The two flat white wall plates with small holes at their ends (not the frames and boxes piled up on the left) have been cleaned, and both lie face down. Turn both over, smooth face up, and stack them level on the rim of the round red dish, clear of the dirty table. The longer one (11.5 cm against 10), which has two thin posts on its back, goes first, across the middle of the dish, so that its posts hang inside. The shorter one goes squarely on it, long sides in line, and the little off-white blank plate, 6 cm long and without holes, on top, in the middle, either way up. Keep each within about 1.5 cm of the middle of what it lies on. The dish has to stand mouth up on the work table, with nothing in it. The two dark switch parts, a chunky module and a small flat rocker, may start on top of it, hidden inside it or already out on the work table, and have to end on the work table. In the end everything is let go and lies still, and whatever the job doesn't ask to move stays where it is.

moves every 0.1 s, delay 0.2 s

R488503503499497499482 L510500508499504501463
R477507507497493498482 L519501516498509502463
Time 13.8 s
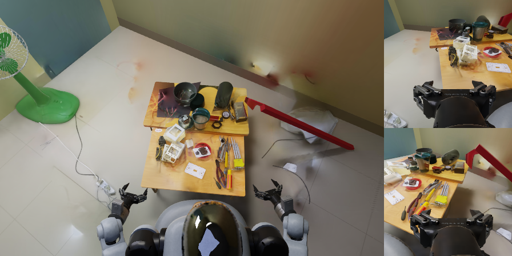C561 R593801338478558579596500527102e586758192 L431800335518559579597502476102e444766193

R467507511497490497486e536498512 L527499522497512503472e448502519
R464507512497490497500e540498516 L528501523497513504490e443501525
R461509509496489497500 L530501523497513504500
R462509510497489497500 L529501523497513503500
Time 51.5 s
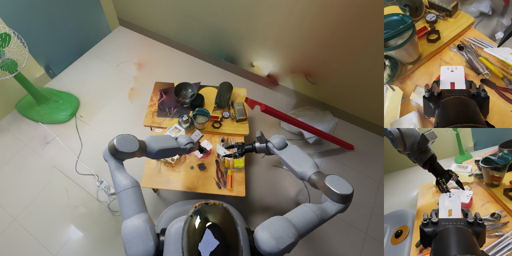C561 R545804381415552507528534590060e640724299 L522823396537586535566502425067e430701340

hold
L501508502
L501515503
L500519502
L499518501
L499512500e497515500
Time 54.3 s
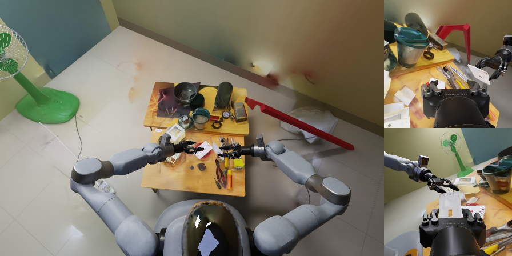C561 R535797379405527513526551582060e640729297 L512799389583543534554449433079e394716315

R475492491493507516490e497522493 L482484486497497481500
R475492490493506516490e495524493 L481485488497497481500
R476493491492506517490 L483487489498497481500
R477493492492506517490 L485488490498496481500
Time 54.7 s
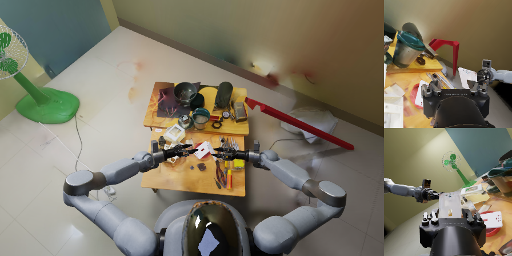C561 R525792377402507521520564574060e638736296 L505791383591519536539433437079e388723306

R478495492492506516490 L489490490497496481500e497524487
R479495492492506516490 L491492491497497481500e500526489
R478496492493505514490 L495493493498497484500
R479497492495503510490 L499496495498498489500
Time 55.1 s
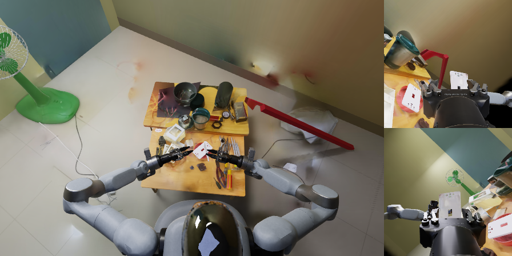C561 R518788376406487531511575566060e636744295 L500785379592494540521422440079e387730301

R482497495496503508490 L502495496498499491500
R486497497497503507490e493516496 L502495498499499493500
R489499496497501505490 L501497498500499495500
R491500498497501504490 L503498499500499495500
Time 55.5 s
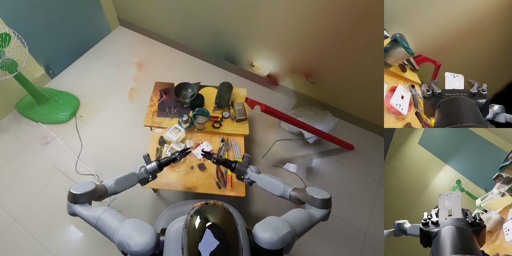C561 R511786374409477536504579561060e633750295 L500783377589483542511419443079e388735300

R492500499498502504490 L505500500499499495500
R492500499498502504490 L507501500499500496500
R493501498498501503490 L505500501499499496500
R493500499498501503490 L505499501500499496500
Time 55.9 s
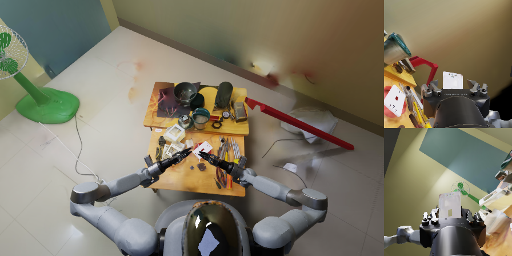C561 R508786374412473538501581559060e631753294 L502782376587477543506418443079e389738301

R493500499498502504490 L505500500500500496500
R495501499499501503490 L503500501
R497502498 L501501501
hold
